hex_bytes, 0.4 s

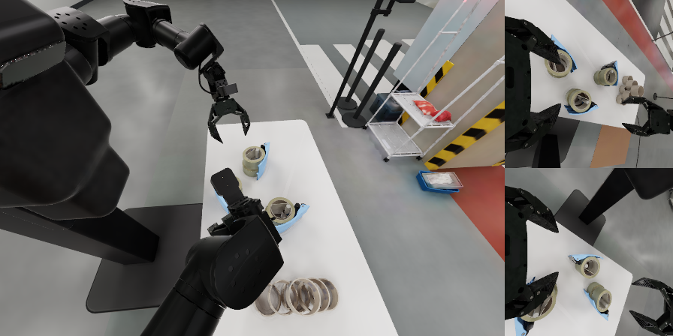R -66 537 216, -31 85 44, 82 0 58, 95. L -65 510 499, 26 83 -50, -88 -1 -48, 95. Camera 717, 0 80 60, 100 0 0

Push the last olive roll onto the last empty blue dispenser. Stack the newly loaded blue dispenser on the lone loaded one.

done
